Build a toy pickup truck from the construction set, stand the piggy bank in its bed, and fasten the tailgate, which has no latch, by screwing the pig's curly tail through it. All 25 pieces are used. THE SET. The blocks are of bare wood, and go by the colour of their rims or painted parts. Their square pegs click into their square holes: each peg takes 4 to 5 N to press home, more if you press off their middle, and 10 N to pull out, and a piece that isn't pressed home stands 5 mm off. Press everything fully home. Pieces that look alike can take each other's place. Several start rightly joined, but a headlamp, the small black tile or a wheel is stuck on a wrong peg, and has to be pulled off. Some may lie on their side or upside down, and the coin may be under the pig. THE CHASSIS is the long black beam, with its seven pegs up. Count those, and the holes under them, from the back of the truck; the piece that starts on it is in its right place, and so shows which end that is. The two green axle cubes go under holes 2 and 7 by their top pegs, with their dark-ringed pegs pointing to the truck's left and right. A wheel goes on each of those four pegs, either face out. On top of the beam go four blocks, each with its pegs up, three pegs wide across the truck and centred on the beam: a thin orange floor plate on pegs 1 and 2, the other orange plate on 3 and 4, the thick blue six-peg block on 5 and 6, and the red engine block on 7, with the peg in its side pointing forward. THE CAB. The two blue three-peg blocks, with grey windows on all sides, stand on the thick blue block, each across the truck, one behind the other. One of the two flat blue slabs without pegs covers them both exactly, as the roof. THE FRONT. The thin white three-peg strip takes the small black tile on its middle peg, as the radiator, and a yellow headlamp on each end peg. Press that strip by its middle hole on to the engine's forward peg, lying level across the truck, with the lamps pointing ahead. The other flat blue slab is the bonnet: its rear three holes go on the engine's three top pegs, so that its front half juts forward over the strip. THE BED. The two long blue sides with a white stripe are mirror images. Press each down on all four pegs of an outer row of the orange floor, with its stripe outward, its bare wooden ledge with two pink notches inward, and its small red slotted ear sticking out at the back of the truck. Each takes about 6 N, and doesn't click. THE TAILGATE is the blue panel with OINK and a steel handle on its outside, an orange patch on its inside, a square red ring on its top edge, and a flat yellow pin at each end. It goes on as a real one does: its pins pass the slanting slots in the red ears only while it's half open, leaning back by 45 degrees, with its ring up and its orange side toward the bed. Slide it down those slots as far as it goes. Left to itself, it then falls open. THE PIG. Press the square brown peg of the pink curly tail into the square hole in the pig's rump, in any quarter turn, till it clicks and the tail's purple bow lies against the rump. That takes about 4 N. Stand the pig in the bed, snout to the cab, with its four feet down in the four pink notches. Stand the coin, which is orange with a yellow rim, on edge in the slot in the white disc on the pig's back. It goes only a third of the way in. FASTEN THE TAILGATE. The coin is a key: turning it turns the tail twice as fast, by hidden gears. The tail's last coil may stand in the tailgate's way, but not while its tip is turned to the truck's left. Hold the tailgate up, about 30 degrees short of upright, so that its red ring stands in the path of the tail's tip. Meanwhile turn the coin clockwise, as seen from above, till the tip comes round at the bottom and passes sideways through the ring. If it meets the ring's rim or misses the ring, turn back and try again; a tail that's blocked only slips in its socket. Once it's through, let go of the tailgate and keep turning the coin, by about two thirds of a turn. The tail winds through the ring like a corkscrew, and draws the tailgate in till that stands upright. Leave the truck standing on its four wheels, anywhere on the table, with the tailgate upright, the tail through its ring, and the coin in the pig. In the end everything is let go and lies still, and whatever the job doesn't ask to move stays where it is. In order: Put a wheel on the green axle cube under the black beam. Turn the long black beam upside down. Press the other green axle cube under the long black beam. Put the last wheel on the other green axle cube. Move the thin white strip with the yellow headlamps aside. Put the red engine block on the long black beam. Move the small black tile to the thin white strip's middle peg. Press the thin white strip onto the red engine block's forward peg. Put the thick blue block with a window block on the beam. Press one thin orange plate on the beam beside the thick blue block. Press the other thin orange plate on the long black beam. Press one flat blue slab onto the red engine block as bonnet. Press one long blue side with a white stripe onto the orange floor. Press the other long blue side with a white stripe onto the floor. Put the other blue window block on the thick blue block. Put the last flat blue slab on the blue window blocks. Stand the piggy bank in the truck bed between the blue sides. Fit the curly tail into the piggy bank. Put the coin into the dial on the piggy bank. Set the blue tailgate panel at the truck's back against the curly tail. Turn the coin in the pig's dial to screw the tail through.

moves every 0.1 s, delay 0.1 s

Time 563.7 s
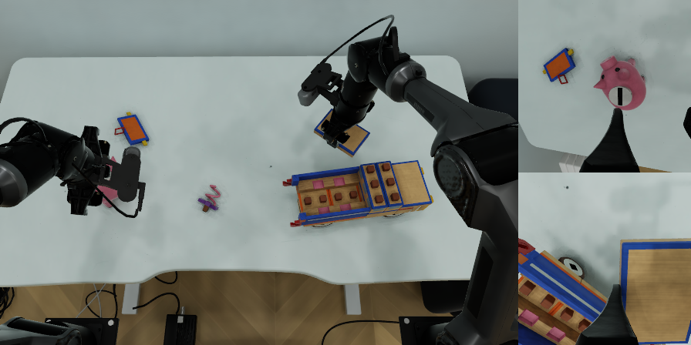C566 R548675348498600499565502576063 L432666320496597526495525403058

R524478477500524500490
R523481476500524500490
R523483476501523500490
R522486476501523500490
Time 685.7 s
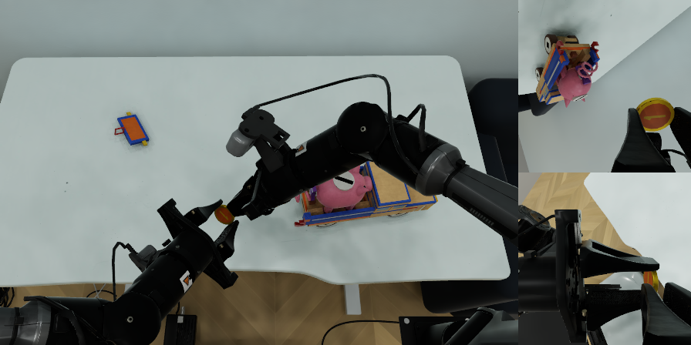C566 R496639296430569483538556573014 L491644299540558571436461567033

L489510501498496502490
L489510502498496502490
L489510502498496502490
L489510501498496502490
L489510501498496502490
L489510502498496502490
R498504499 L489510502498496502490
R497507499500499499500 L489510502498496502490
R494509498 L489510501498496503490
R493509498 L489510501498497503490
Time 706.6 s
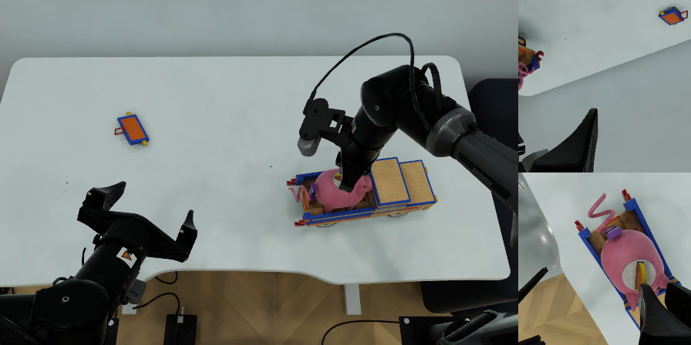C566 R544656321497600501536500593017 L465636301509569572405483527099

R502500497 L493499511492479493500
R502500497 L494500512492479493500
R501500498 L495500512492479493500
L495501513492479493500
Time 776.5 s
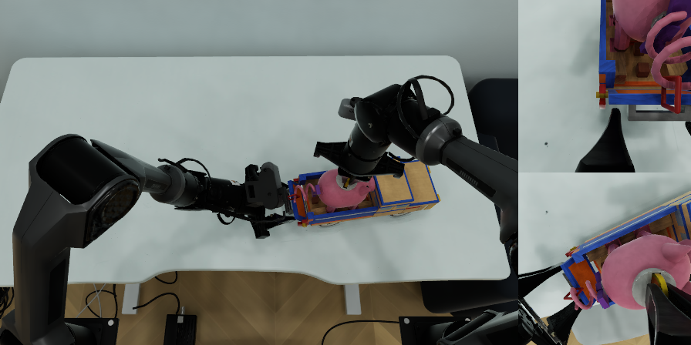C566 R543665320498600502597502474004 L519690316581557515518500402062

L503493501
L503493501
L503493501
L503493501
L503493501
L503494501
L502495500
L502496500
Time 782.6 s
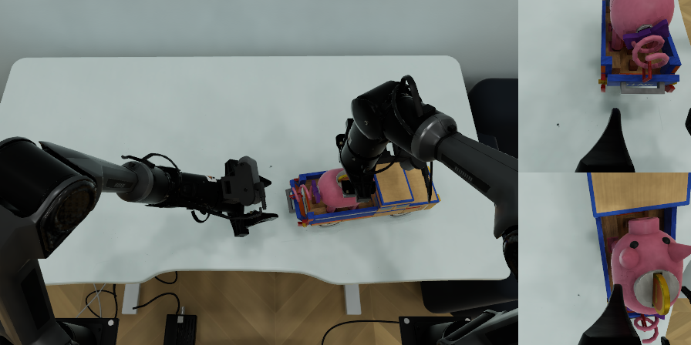C566 R542665322501600502520502402061 L510682315582556515518500402062

R500500500501431499500
R499500500501430500500
R499500500501430500500
R498500501501430500500
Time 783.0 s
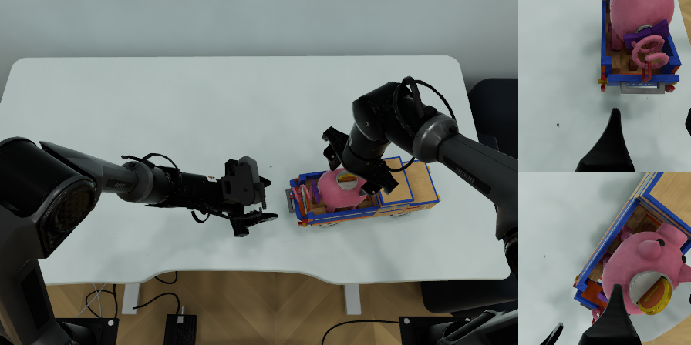C566 R543665320501600501583500444061 L510682315582556515518500402062

R497500500501429501500
R497500501501430501500
R498500501501430501500
R498500501501431501500
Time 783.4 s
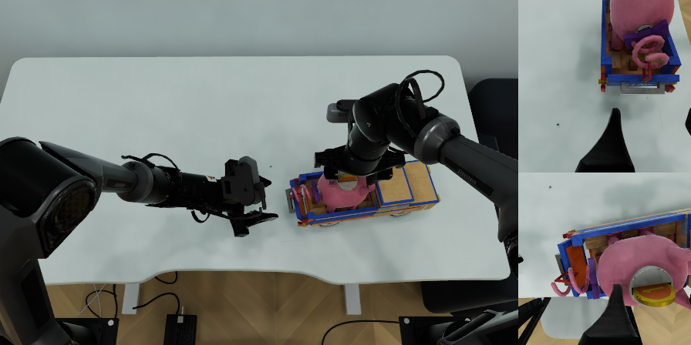C566 R544665319500600500600500510061 L510682315582556515518500402062

R498500501501430501500
R498500501501430501500
R499500501501430501500
R499500501500431501500
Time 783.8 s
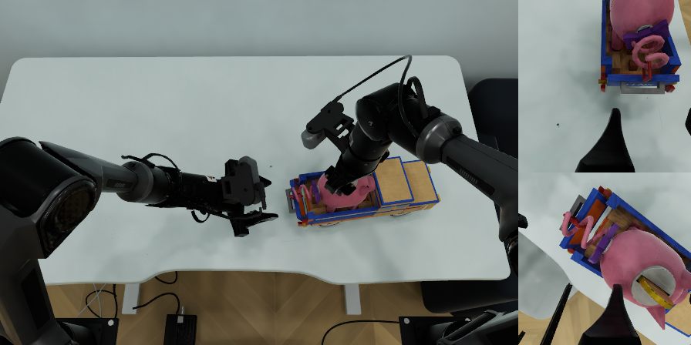C566 R546665319500600499555501583061 L510682315582556515518500402062

R499500500500431500500
R498500500500453501460
R498500500499476501460
R498500501499493501460
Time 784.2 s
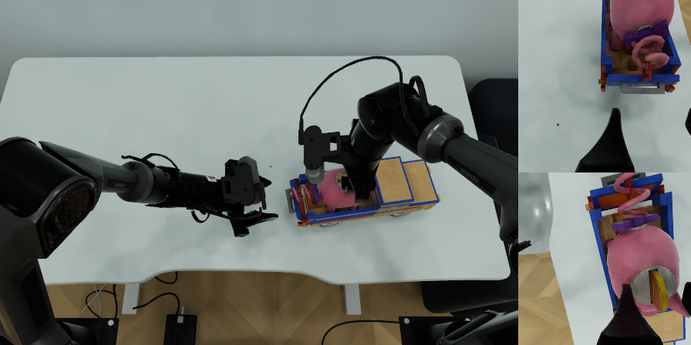C566 R547665320500600499499501600028 L510682315582556515518500402062

R498500501499499501472
R498501501499500502486
R498501501
R498501501
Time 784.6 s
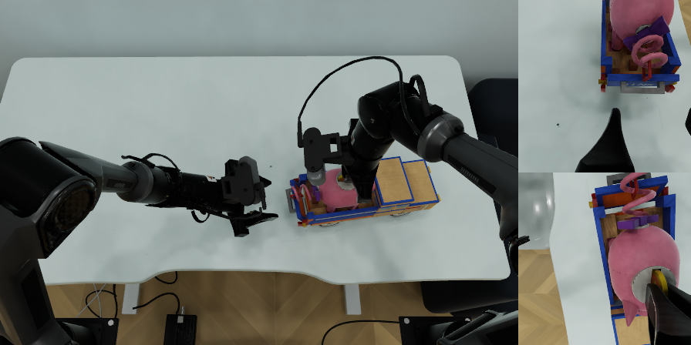C566 R547665320500600499498501600004 L510682315582556515518500402062

R498501501
R498501501
R498501501
hold
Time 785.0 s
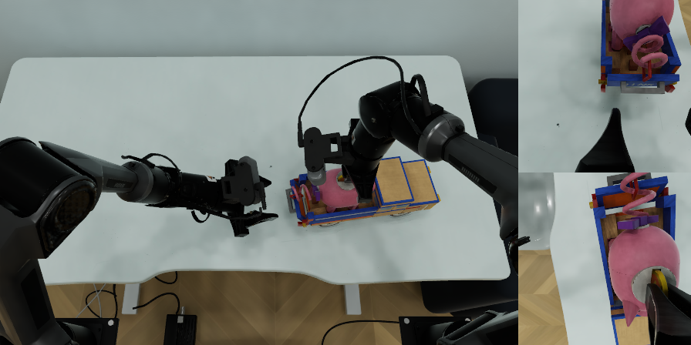C566 R547665320499600499498501600004 L510682315582556515518500402062

hold
R499501501500516500496
R500501501500532500496
R500501500500545500496
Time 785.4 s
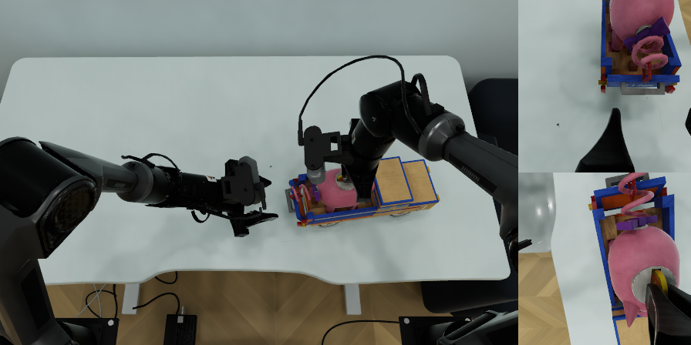C566 R546665320498600498510502599004 L510682315582556515518500402062

R500501500500549500496
R500501500500550500496
R500501501501550500496
R500501501501550500496
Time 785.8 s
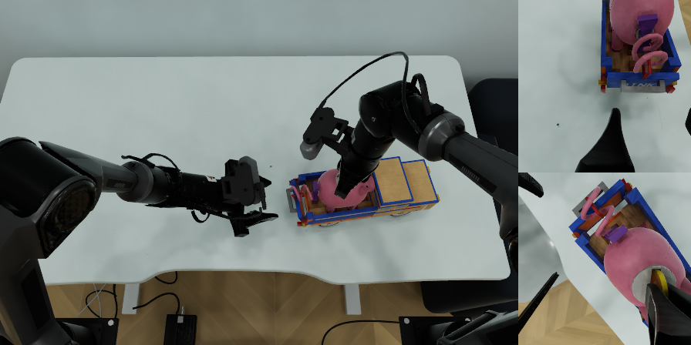C566 R546665319498600498556503583004 L510682315582556515518500402062

R501501501501549500496
R501501501502549500496
R501501502502549499496
R501501502502549499496
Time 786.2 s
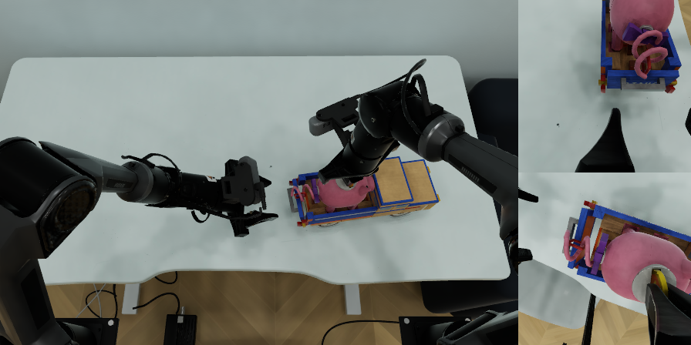C566 R544665319497600498594504534004 L510682315582556515518500402062

R502501502502549499496
R502501502502549499496
R502501502501549499496
R502501502501549499496
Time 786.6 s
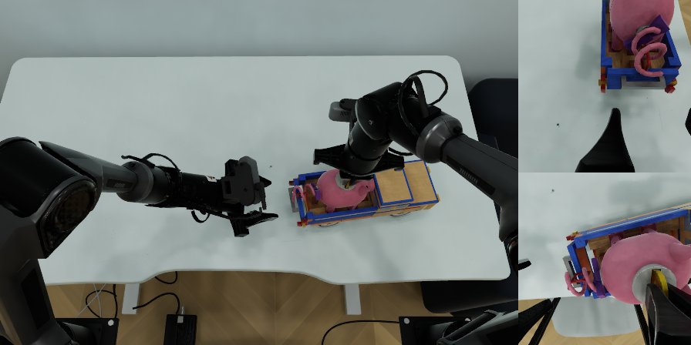C566 R542665319497600499598503480004 L510682315582556515518500402062

R503501502501548499496
R503501502501549499496
R503501502501549498496
R502501502501549498496
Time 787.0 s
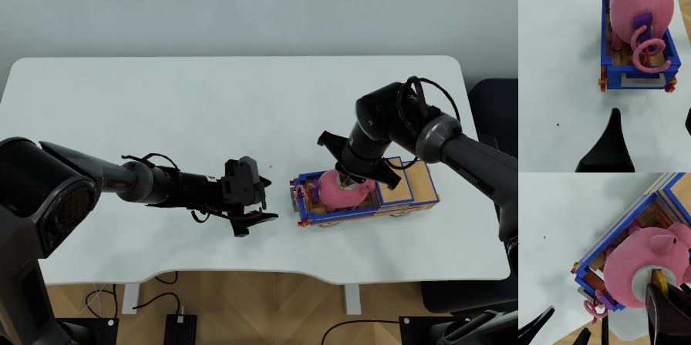C566 R542665320497600501573503431004 L510682315582556515518500402062

R503501502500549498496
R503501502500533498496
R503501502501517498496
R502501502501504498496
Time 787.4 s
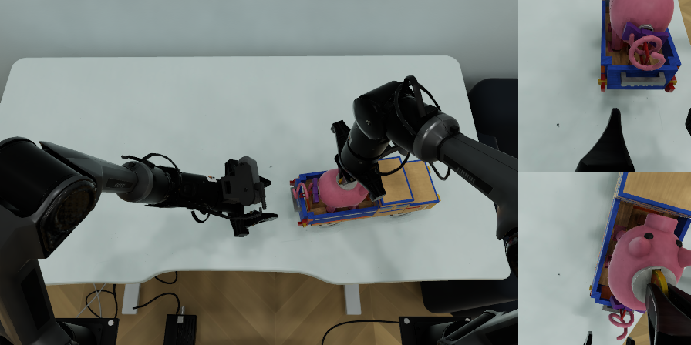C566 R541665321498600501538502408004 L510682315582556515518500402062

R502501502
R502501502
R502501502
R502501502
R503501502
R502501501
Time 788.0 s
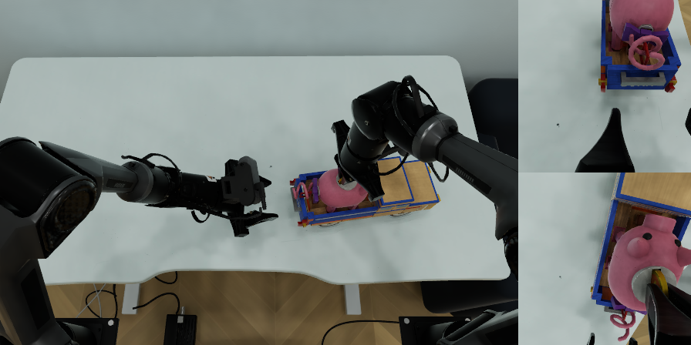C566 R541665321499600501539501408004 L510682315582556515518500402062

R502501500
R502500500
R502501500
R502501500
R502501501
R502501500
R502500500
R502501500
R502501500
R502501501
R502501500
R502501500
R502501500
R502501500
R502501500
R502501500
R502500500500500500520
R502500500500500500520
R502500500500500500514
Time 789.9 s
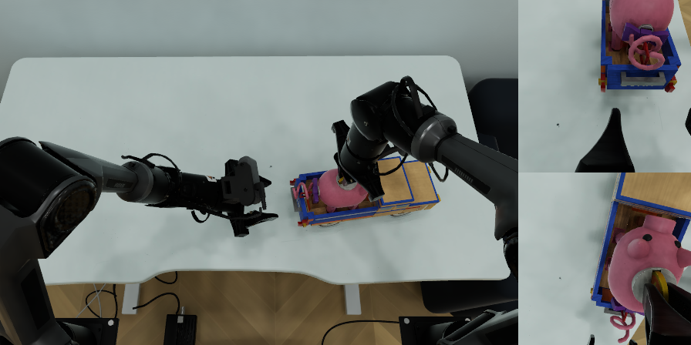C566 R542665322501600502539501408022 L510682315582556515518500402062

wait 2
R499500499
R499499499
R498500498
R498500498
R498500498
R498499498
R499500498
R498500498
R498500498
R499500498
R499499498
R498499498
R498500498
R498499498
R498499498
R499500498
R498500498
R498499498
R498499498
R498500498
R498500498
R498499498
R498499498
R498500498
R498500498
R498499498
R499489499
R500478500500500500500
R500468500
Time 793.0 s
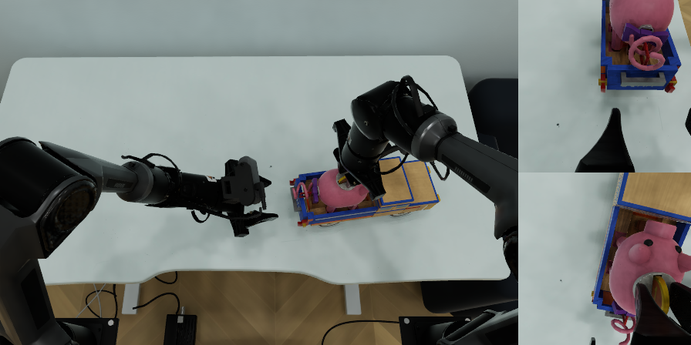C566 R542664323501600502539502408023 L510682315582556515518500402062

R500462498
R500471497
R500483496
R500491496
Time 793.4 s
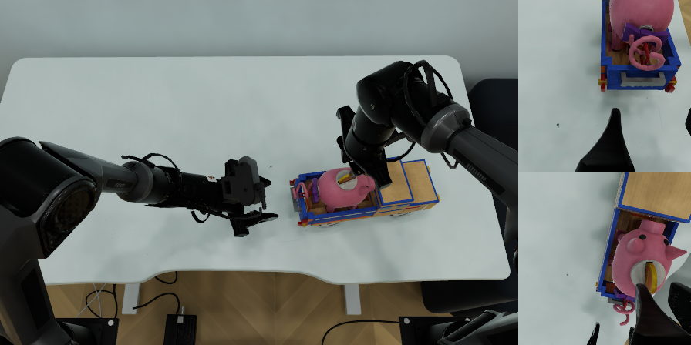C566 R542655323501600503538502408023 L510682315582556515518500402062

R499494497
R499494497
R499494498
R499494498
R499494497
R499494497
R499494497
R499494498
R499494498
R499495498
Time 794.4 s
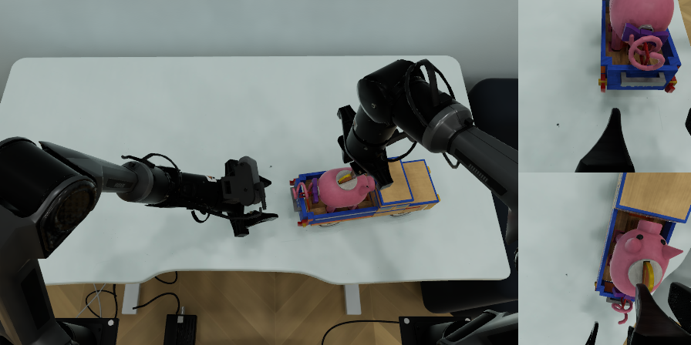C566 R543655323501600502538502408023 L510682315582556515518500402062

R499496498
R499496498
R499496498
R499496498
R499496498
R498497498
R498498499
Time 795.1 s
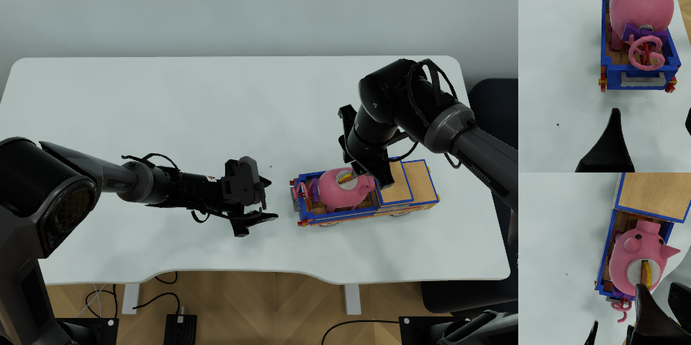C566 R543654323501600503538502408023 L510682315582556515518500402062

R498499499
R498499499
R498499499
hold
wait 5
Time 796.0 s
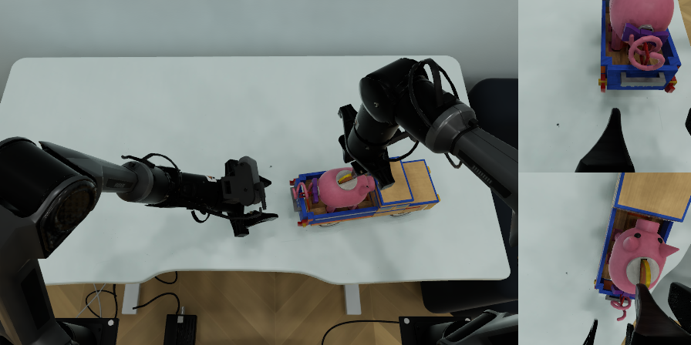C566 R543654322501600502538502408023 L510682315582556515518500402062

hold
hold
hold
hold
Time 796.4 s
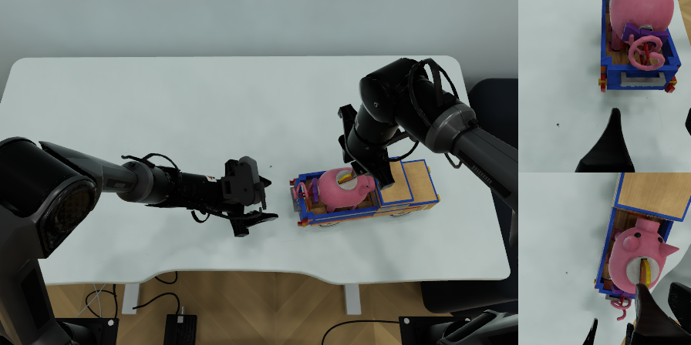C566 R543654322501600502538502408023 L510682315582556515518500402062

hold
hold
hold
hold
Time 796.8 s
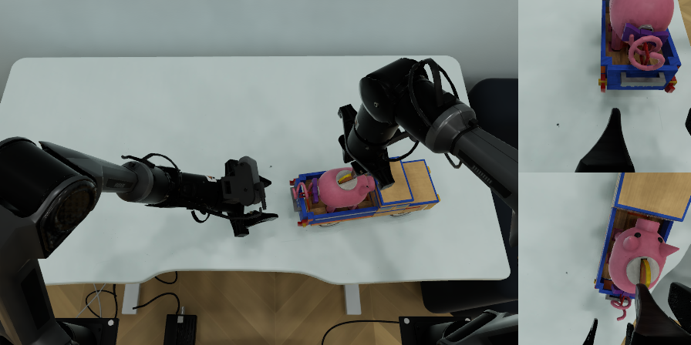C566 R543654322501600502538502408023 L510682315582556515518500402062

done
